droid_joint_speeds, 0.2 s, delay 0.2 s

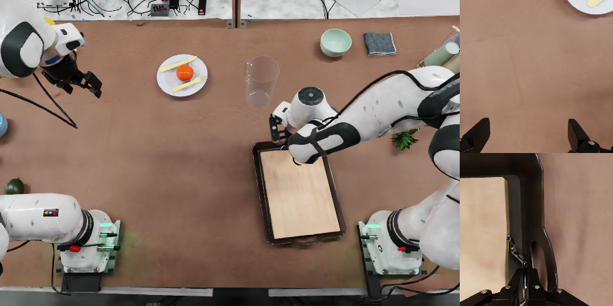R joints 52 16 -7 -144 6 160 -56, 331 -202 24, 1 0 -100, 99 12 1, 12. L joints 2 -31 -10 -144 -5 113 5, 379 471 317, 0 0 -100, -16 -99 0, 89. Camera -89 14 1026, 36 2 -93, 0 -100 -2

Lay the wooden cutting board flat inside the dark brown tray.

[0.03, -0.51, -0.08, -0.07, -0.18, -0.43, 0.13, 0.86, 0.00, 0.00, 0.00, 0.00, 0.00, 0.00, 0.00, 0.01]
